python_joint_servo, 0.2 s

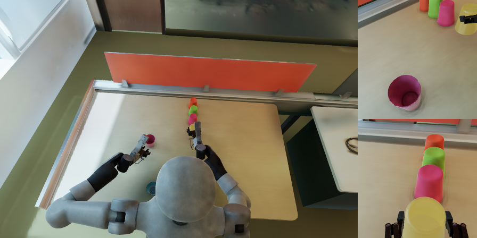R joints 33 18 -46 -75 46 19 -30, 634 -72 90, 90 16 -42, 17 -99 0, 61. L joints -16 72 39 -121 -67 36 15, 433 241 129, 67 -26 -70, -48 -86 -14, 22. Camera -100 22 1344, 54 1 -84, 6 -100 3
right.servo_j([0.569, 0.318, -0.805, -1.308, 0.805, 0.336, -0.524])
right.gripper.move(0.061)
left.servo_j([-0.275, 1.265, 0.673, -2.111, -1.161, 0.623, 0.262])
left.gripper.move(0.022)

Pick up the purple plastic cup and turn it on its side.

right.servo_j([0.591, 0.297, -0.814, -1.240, 0.799, 0.308, -0.498])
right.gripper.move(0.046)
left.servo_j([-0.320, 1.180, 0.692, -2.060, -1.119, 0.670, 0.254])
